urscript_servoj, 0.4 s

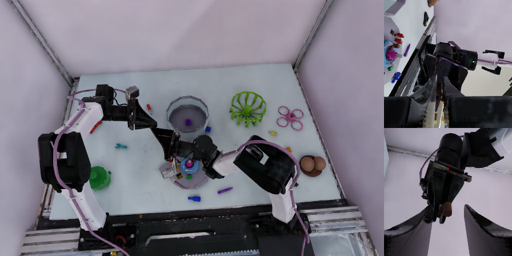R joints 50 115 48 74 -26 -104, 308 116 198, 25 96 10, -31 -2 95, 36. L joints -3 114 84 -47 76 -15, 353 124 195, 2 -98 -21, 3 -21 98, 5. Camera -91 5 923, 49 -2 -87, -7 -100 -1
servoj([0.8723, 2.0063, 0.8298, 1.2898, -0.4551, -1.8178]) # right
rq_move(146) # right
servoj([-0.0472, 1.9830, 1.4597, -0.8170, 1.3346, -0.2696]) # left
rq_move(240) # left

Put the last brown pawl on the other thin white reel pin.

servoj([0.8736, 2.0033, 0.8302, 1.2815, -0.4413, -1.8144]) # right
rq_move(147) # right
rq_move(255) # left
